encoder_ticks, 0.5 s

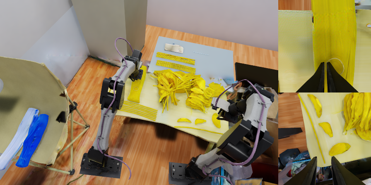R joints -33 98 83 -79 -14 -102, 266 -357 168, 8 23 -97, 93 -37 -2, 24. L joints -12 144 126 -55 0 -3, 543 111 54, 29 -7 -96, -16 -99 2, 4. Camera -84 42 919, 51 3 -86, 10 -100 2
1670,3161,2995,1147,1892,889,24,1911,3686,3481,1421,2051,2012,4

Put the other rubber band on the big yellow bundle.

1670,3161,2995,1147,1892,889,24,1906,3685,3486,1434,2032,1997,0
